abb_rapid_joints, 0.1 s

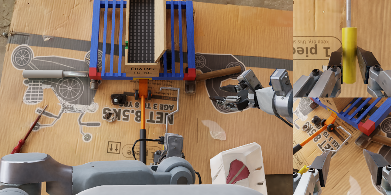R joints -19 20 -63 93 69 -6 -21, 380 -204 185, 30 64 -71, 68 -66 -32, 50. L joints 42 -76 62 -90 -92 3 -77, 220 -54 50, 29 2 -96, -7 -100 -4, 20. Camera 107 12 1219, 25 0 -97, -1 -100 0
T_ROB_R: MoveAbsJ [-18.5,20.5,-62.9,93.2,68.8,-5.6,-21.2], vmax, fine, tool0;
T_ROB_R: g_MoveTo 50.1;
T_ROB_L: MoveAbsJ [41.9,-76.0,61.6,-89.6,-91.9,3.3,-76.9], vmax, fine, tool0;
T_ROB_L: g_MoveTo 20.0;

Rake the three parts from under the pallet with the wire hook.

T_ROB_R: g_MoveTo 50.4;
T_ROB_L: MoveAbsJ [42.3,-76.8,61.8,-88.4,-91.1,2.4,-76.7], vmax, fine, tool0;
T_ROB_L: g_MoveTo 0.0;
